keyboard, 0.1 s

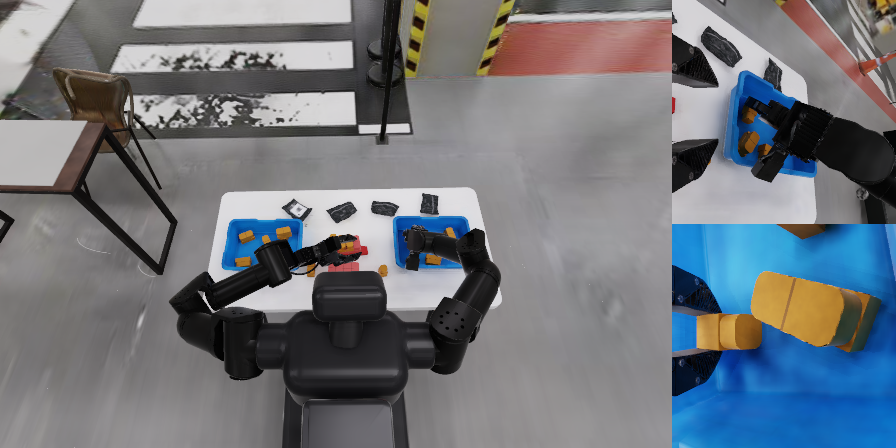R 302 1403 795, 10 81 57, -98 0 18, 30. L 45 1174 613, 75 50 42, 31 29 -90, 46. Camera 1437, -2 86 52, 100 2 0

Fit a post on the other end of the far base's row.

R> x30 L> a1 r1
